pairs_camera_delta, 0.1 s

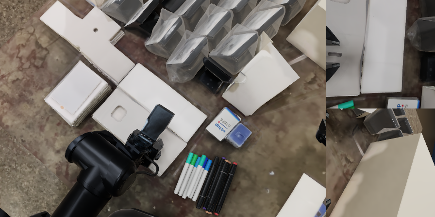R 436 29 902, 8 -69 72, 100 9 -2, 107. L -31 85 1010, 20 -13 97, 82 57 -9, 27. Camera 1093, 0 -17 -99

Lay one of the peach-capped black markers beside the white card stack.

L: position x=+27 y=+20 z=-3 rotation rx=-0.4 ry=-0.1 rz=+0.1 grip=-1
